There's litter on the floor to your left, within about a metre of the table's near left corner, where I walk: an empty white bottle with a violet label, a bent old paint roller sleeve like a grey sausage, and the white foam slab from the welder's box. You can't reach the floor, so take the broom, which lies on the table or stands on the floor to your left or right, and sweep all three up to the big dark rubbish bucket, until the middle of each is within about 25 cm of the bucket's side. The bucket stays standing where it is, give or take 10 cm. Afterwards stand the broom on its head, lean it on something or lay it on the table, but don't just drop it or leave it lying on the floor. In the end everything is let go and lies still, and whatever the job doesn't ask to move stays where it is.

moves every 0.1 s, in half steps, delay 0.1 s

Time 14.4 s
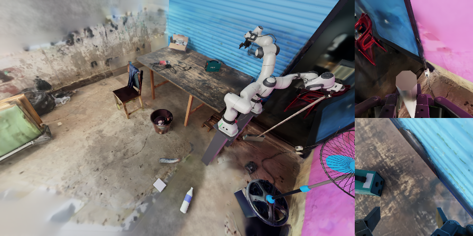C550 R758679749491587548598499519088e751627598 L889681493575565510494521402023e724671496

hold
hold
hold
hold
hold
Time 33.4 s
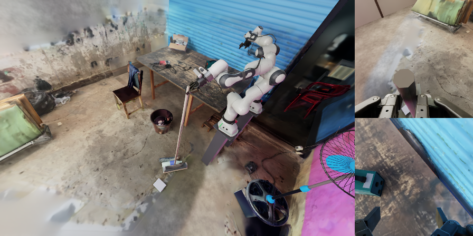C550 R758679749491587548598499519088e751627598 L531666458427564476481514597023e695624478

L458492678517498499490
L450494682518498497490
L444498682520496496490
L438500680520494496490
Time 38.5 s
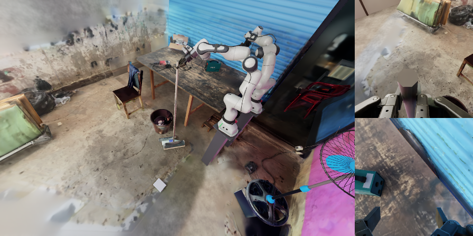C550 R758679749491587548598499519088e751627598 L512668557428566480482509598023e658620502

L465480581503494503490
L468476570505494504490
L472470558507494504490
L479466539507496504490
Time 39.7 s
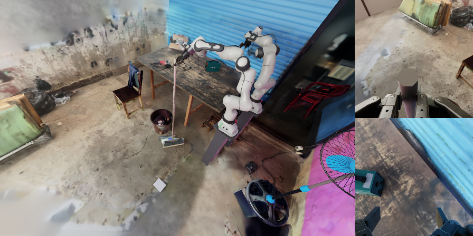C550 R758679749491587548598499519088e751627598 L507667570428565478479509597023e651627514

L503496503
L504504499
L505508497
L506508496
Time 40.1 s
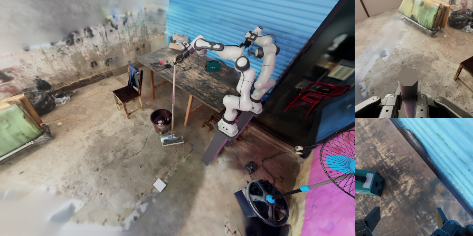C550 R758679749491587548598499519088e751627598 L506665571427565479479508597023e650628514

L506508496
L504508495
L504508495
L505506497
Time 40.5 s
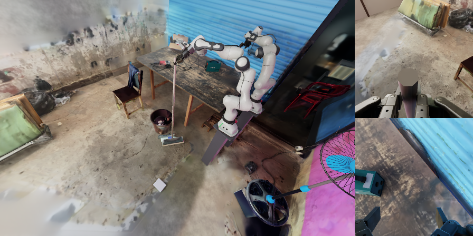C550 R758679749491587548598499519088e751627598 L506665571427565479479508597023e650627513

L504504499
L504502501
hold
hold
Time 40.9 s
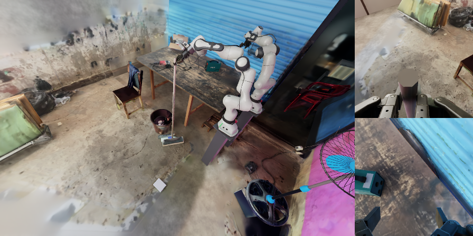C550 R758679749491587548598499519088e751627598 L506666571428566479479508597023e650627513

hold
hold
hold
hold
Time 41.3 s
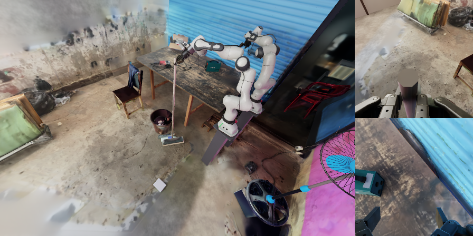C550 R758679749491587548598499519088e751627598 L507666571428566479479508597023e650627513

L499498497
L497498497
L499490489
L500482481
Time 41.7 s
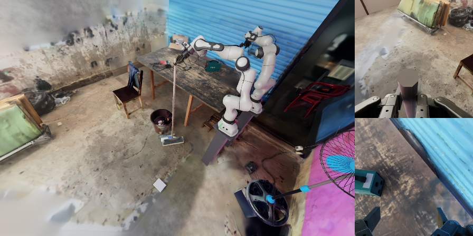C550 R758679749491588548598499519088e751627598 L507666571428566479479508597023e650626512

L507460454
L511442430
L520416397499502504490
L525402373
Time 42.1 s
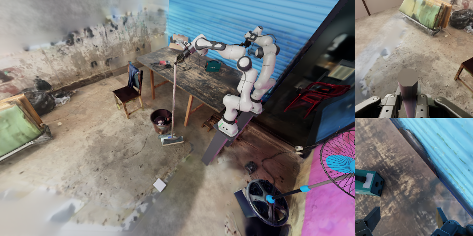C550 R758679749491588548598499519088e751627598 L508660564427565479477506597023e653624508

L527408351
L521422341494504498490
L508452332491504497490
L498472329487502500490
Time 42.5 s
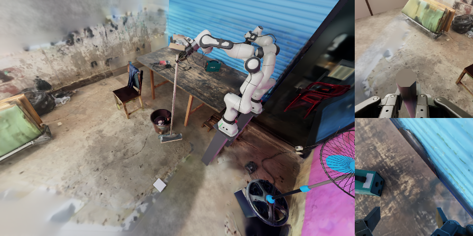C550 R758679749491588548598499519088e751627598 L510646542427566480476503597023e659616494

L492482327485500501490
L494484323485498501490
L497478318484496503490
L502470315486496504490
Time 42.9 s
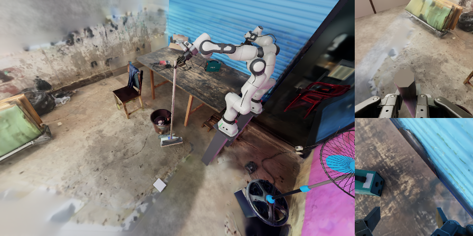C550 R758679749491588548598499519088e751627598 L505648517429567478475505597023e662614486

L506462318487496506490
L509458322489496507490
L509456328491496508490
L508456330491496508490
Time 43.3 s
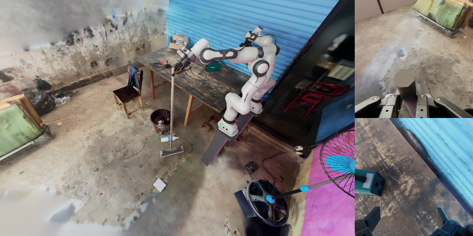C550 R758679749491588548598499519088e751627598 L501650488431567474472509596023e663613483

L506456331492496506490
L501458332492496506490
L496458330492498506490
L487460329491498503490
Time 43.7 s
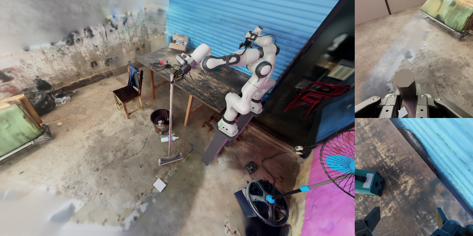C550 R758679749491588548598499519088e751627598 L499649461431566470468510594023e662612479

L480462325491498503490
L474462325491500503490
L470458324491500503490
L466450324491500503490
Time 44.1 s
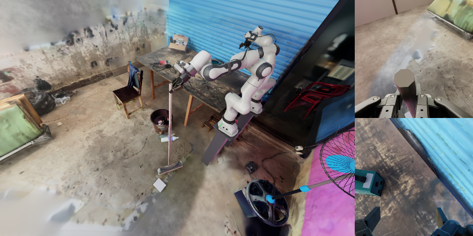C550 R758679749491588548598499519088e751627598 L497652435433566466465512593023e657611474

L464444324492500504490
L459440324492500504490
L460438335492500506490
L459436343492500506490
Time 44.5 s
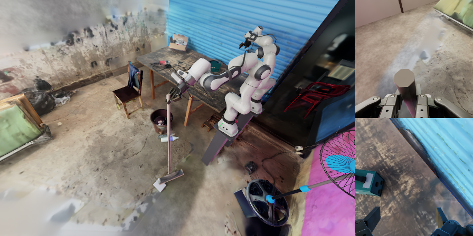C550 R758679749491588548598499519088e751627598 L493654408435567463462513592023e649610466

L460436360492502506490
L463432370492502506490
L466432381492502506490
L470432387492502506490
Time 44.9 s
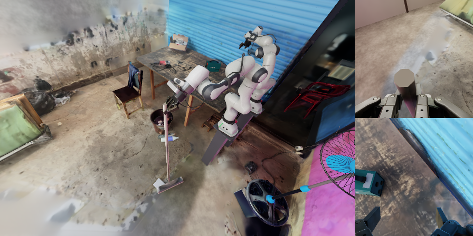C550 R758679749491588548598499519088e751627598 L489655387436567461460514590023e639611458

L477442391492502506490
L483452393492504506490
L495474401492504506490
L504490406492504506490
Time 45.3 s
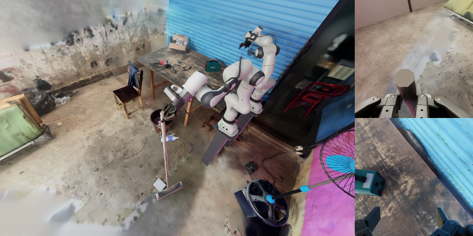C550 R758679749491588548598499519088e751627598 L486657371437567460458515590023e632613451

L513504418492506506490
L518510428492506506490
L520496446494506506490
L519482462494506506490
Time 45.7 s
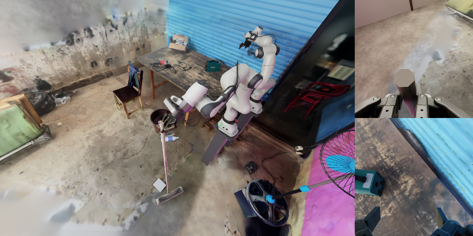C550 R758679749491588548598499519088e751627598 L487668360438567460458515590023e628615446

L516460478494504506490
L516450491494504506490
L515450494492504504490
L515450494492504504490
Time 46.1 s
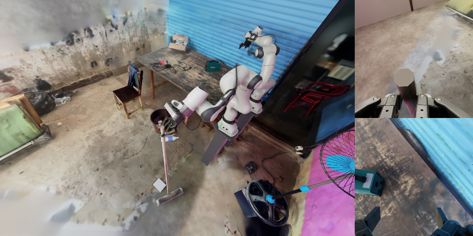C550 R758679749491588548598499519088e751627598 L488670357437566460458515590023e627616445

L515450494492504504490
L515450494492504504490
L512450496492504504490
L511454497494504504490
L508462503495504503490
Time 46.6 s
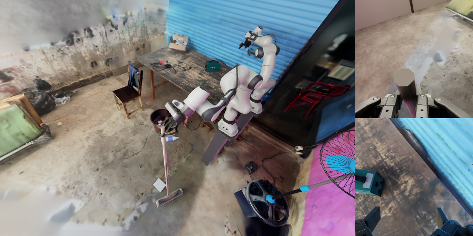C550 R758679749491588548598499519088e751627598 L489668355436565459459516590023e627616445

L504478506
L502494507
L500508506
L499516504
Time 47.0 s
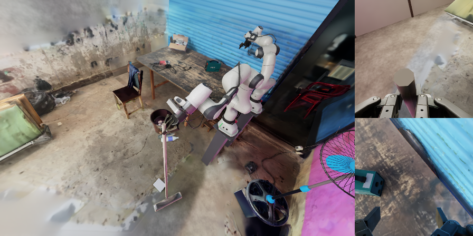C550 R758679749491588548598499519088e751627598 L489662356434563458460518590023e629615446

L499514502
L500508500
hold
L497494497
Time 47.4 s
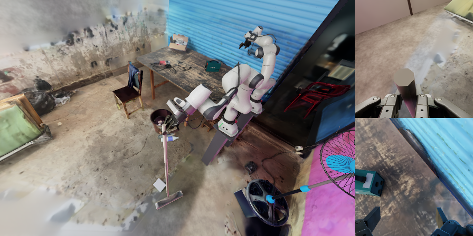C550 R758679749491588548598499519088e751627598 L490665356435564459460517590023e629615446

L497494497
L497494495
L497494497
L497494497
L497494497
L497496497
